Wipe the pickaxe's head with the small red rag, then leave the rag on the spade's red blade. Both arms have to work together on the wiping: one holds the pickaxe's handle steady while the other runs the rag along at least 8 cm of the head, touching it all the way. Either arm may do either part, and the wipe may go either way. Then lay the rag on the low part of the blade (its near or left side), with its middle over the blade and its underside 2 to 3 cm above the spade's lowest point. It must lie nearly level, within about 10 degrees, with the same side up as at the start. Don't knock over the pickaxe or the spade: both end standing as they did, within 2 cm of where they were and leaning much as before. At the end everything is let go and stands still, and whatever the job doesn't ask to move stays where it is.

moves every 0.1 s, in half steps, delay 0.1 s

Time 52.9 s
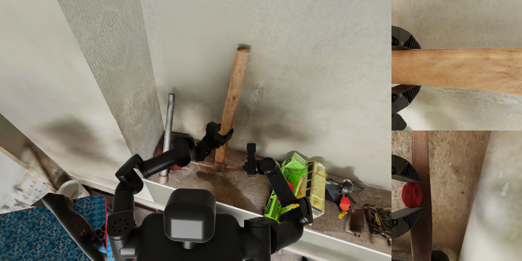C557 R590831402520593531598482490042e611765315 L549760430561529574578493438048e434754353

R452518494498498506490
R454516494498498506490
R454516492496496504490e494502508
R454516492496496504490e494500510
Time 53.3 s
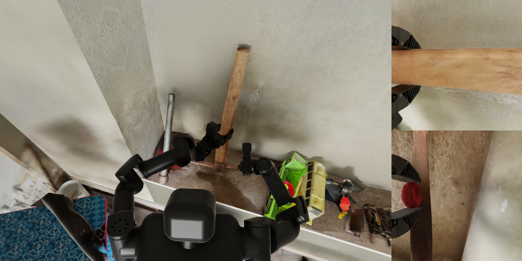C557 R584832403519593531598484490042e608767317 L549760430561529574578493438048e434754353

R454516492498496504490
R452516494498496506490
R450518492496496506490
R454516494496498504490
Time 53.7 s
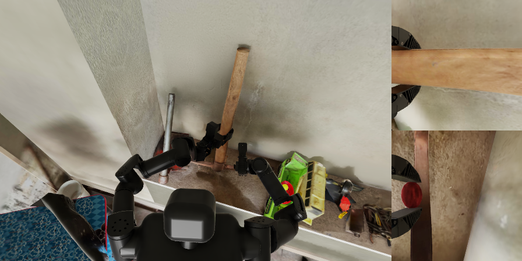C557 R578833403517593531598485490042e606767319 L549760430561529574578493438048e434754353

R452514492498498506490e491500512
R450514492498496506490e496498510
R465486482496494504490
R473456475496496504490
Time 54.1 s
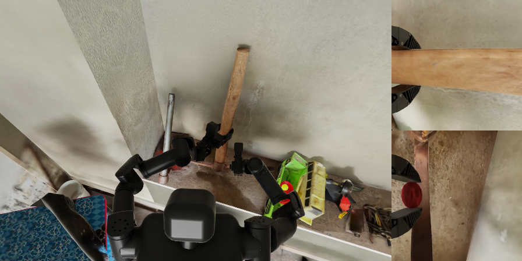C557 R571833403515594530599487490042e605767320 L549760430561529574578493438048e434754353

R493464488
R502484500e512488501
Re508490502
hold
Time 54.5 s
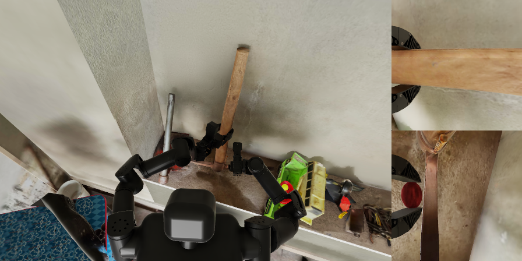C557 R569828400514595529599488491042e607766320 L548760430561529574578493438048e434754353

R496498500
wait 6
R489504485516498505490
R477510471530496509490
R472514453534494510490
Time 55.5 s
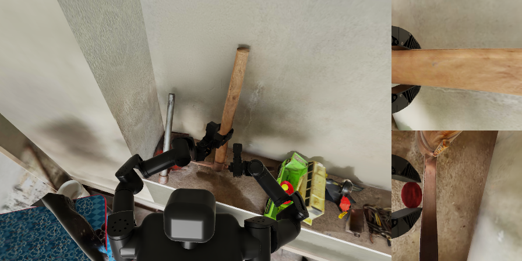C557 R567828400512592537599491491042e609766316 L548760430561529574578493438048e434754353

R468512452536496510490
R450512458530496509490
R434514461522496509490
R439512473516496507490
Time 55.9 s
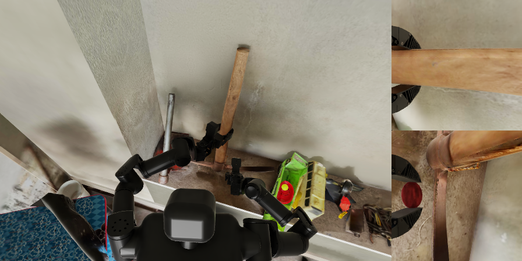C557 R562830394506582557600498493042e614769300 L548760430561529574578493438048e434754353

R437512481506498504490
R432508495
R422504502
R454502504
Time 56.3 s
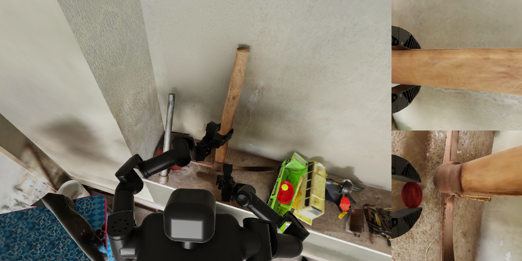C557 R546832390503578562600502494042e607776298 L548760430561529574578493438048e434754353

R454504504
R446504506
R422504502
R454504502
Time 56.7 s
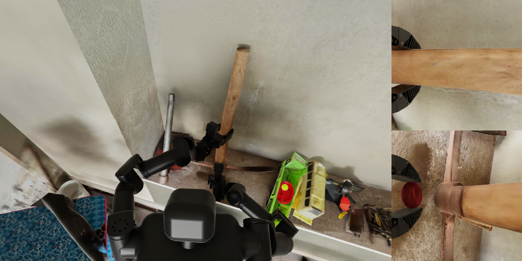C557 R537832391503578562600502494042e600781301 L548760430561529574578493438048e434754353

R454504506
R443504513
R421502514e425530517
R456502508e450520504
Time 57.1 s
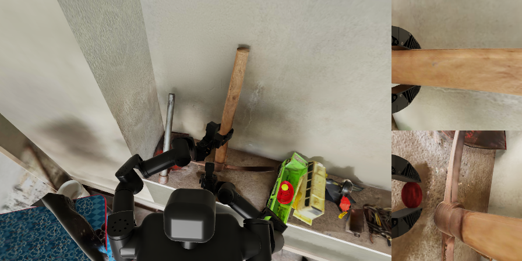C557 R523832393502578562600502494042e589786305 L548760430561529574578493438048e434754353

R459502512
R453506522
R429502527
R457502516
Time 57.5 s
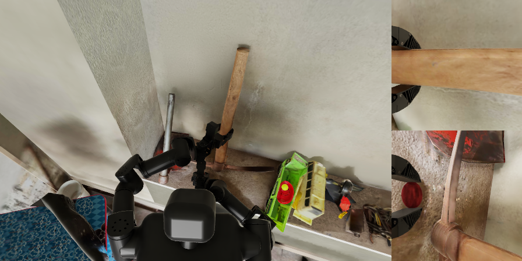C557 R515833395502578562600502494042e579789308 L548760430561529574578493438048e434754353

R459502520
R451502530
R432500535
R461500522
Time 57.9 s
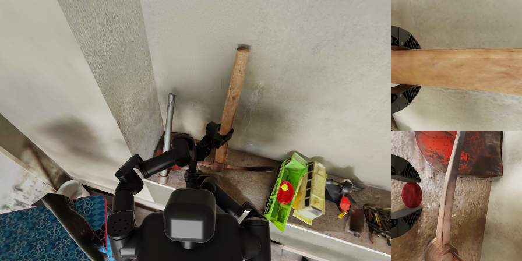C557 R504833400502578562600502494042e569789314 L548760430561529574578493438048e434754353

R461502522
R455502530
R444498531e462478544
R461500526e476478541
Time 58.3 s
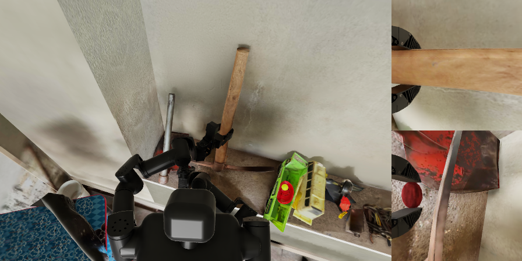C557 R494833405502578562600502494042e560787319 L548760430561529574578493438048e434754353

R477506525
R485512523
R493514522
R495510518e501484524
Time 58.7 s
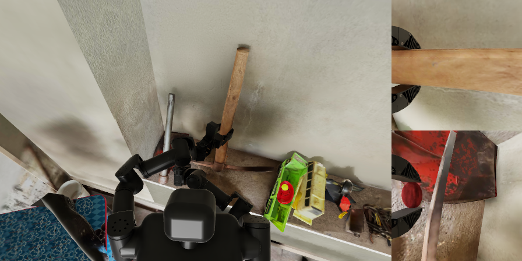C557 R488834411502578562600502494042e555783326 L548760430561529574578493438048e434754353

R495508514e505482526
R499506514
R500510508
R500514504
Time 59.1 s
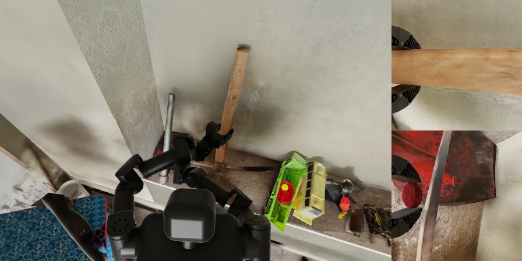C557 R487836414503578562600502494042e555781329 L548760430561529574578493438048e434754353

R500514504
R500508502e507492512
Re509492512
R504500502
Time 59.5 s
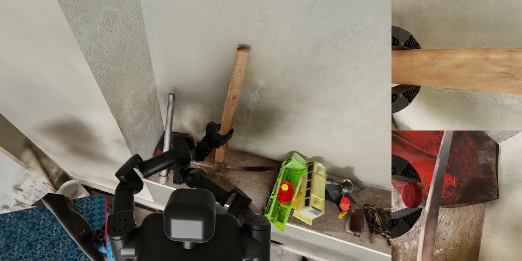C557 R487838414502579562600503494042e555780330 L548760430561529574578493438048e434754353

hold
hold
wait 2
R502500500502500500516 L500500500500500500540
R500500500502500500516 L500500500500500500540
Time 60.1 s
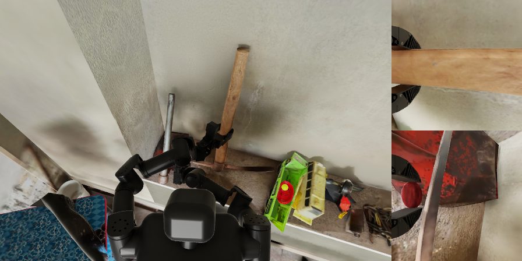C557 R487838414502578562600502494042e555780331 L548760430561529574578493438048e434754353

R500500500500500500513 L500500500500500500540
R498502498500500500506 L500500500500500500526
L500500500500500500512
L500500500500500500505
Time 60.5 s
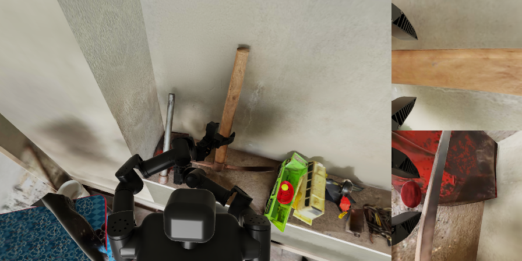C557 R488838415503578563600502494056e556780331 L548760430561529574578493438091e434754353

hold
hold
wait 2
R503478484502492500500 L485480479
R506456466506486500500 L468460460
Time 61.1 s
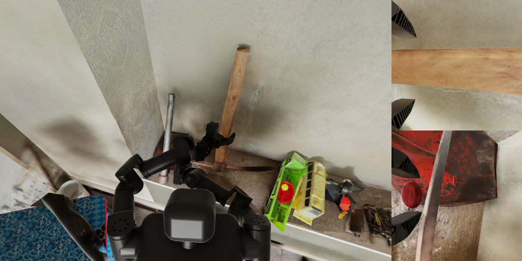C557 R488837414502577563600502495056e557780330 L548759430561529574579493439094e433754353

R508446458508484500500 L460450452
R504446454508482500500 L460450450
R506444456508482500500 L462448450
R506444456508482500500 L462448450
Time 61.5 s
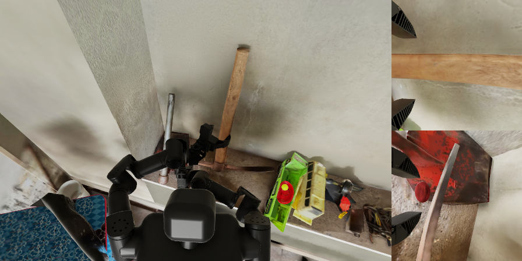C557 R489827406495574567600501506056e566781328 L540750420560530574579492439094e425753352

R503466474506490500500 L477466471
R500490490 L492488490
Re506494506
Re506494508
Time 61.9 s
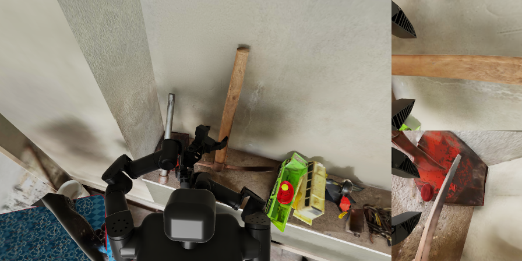C557 R489822402491572569599502512056e571781327 L536745416561529574578493438094e421751351

R502498502
R502498502
hold
hold
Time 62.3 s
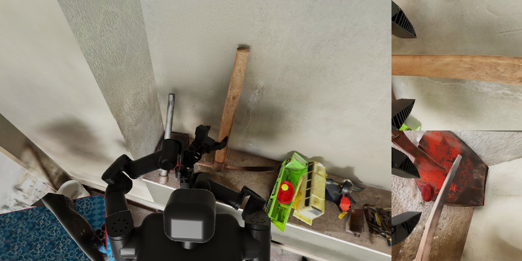C557 R489822402491572569599501512056e572780328 L536745416561529574578493438094e421751351

hold
hold
hold
hold
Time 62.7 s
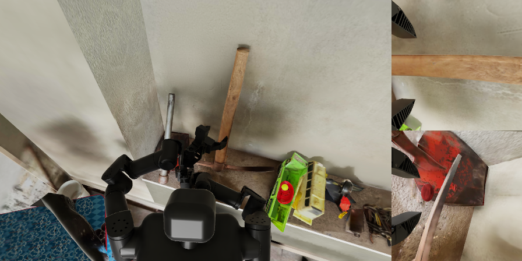C557 R490822402491572569599501512056e572780328 L536745415561529574578493438094e421751351

hold
hold
hold
hold
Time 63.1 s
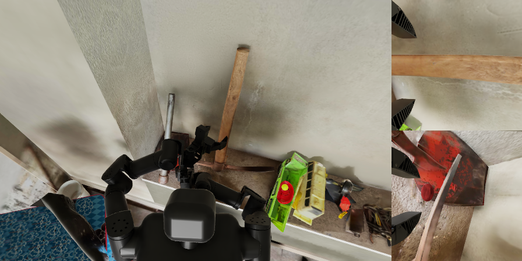C557 R490822402491572569599501512056e572780328 L536745415561529574578493438094e421751351

hold
hold
hold
hold
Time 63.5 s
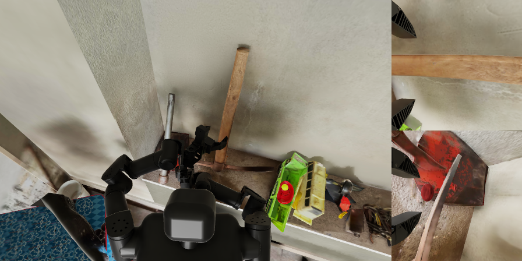C557 R490822402491572569599501512056e572780328 L536745415561529574578493438094e421751351

done
